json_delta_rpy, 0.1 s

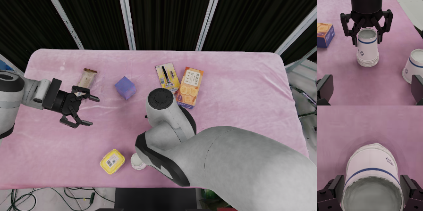R 435 -26 80, 1 -1 -100, -100 -3 -1, 61. L 460 219 216, -13 -86 -50, -99 15 0, 85. Camera 233 -16 863, 37 0 -93, 1 -100 1

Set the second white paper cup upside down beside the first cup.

{"right": {"position": {"x": 0.3, "y": 0.0, "z": 6.3}}}
